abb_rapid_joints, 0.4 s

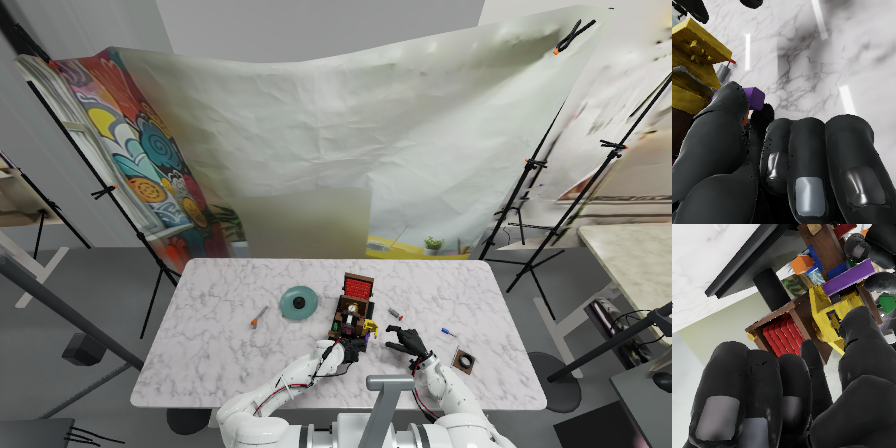R joints -97 -51 64 -80 -34 -36 -31, 411 -157 129, 8 100 -2, -97 7 -25, 32, tips 15 -131 210, 29 -160 196, 12 -122 113, 25 -126 115, 25 -115 98. L joints 68 -61 -32 -103 -89 34 53, 402 -56 104, 51 -86 0, 3 2 -100, 16, tips -9 154 187, 1 166 190, -9 130 109, -4 127 98, 8 126 85. Camera -88 66 1320, 69 -1 -73, -1 -100 1
T_ROB_R: MoveAbsJ [-96.5,-51.1,64.4,-80.5,-34.2,-36.0,-31.2], vmax, fine, tool0;
T_ROB_R: g_MoveTo 31.6;
T_ROB_R: Set_thumb [14.9,-131.3,210.3];
T_ROB_R: Set_index [29.0,-159.7,195.9];
T_ROB_R: Set_middle [12.3,-121.8,112.6];
T_ROB_R: Set_ring [25.3,-125.7,114.7];
T_ROB_R: Set_little [25.2,-114.6,97.9];
T_ROB_L: MoveAbsJ [68.0,-61.4,-32.3,-103.3,-88.9,33.9,52.9], vmax, fine, tool0;
T_ROB_L: g_MoveTo 16.4;
T_ROB_L: Set_thumb [-9.3,153.9,187.0];
T_ROB_L: Set_index [1.0,166.1,190.4];
T_ROB_L: Set_middle [-8.6,130.3,109.1];
T_ROB_L: Set_ring [-3.9,126.5,97.7];
T_ROB_L: Set_little [8.5,126.0,85.3];

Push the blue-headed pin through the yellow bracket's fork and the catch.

T_ROB_R: MoveAbsJ [-99.3,-44.8,67.2,-87.9,-31.2,-25.9,-23.5], vmax, fine, tool0;
T_ROB_R: g_MoveTo 30.5;
T_ROB_R: Set_thumb [14.9,-130.9,210.5];
T_ROB_R: Set_index [28.9,-159.9,196.1];
T_ROB_R: Set_ring [25.2,-125.7,114.6];
T_ROB_R: Set_little [25.0,-114.6,97.7];
T_ROB_L: MoveAbsJ [71.0,-53.0,-33.2,-112.0,-87.6,33.4,56.9], vmax, fine, tool0;
T_ROB_L: g_MoveTo 19.9;
T_ROB_L: Set_index [1.2,165.8,190.2];
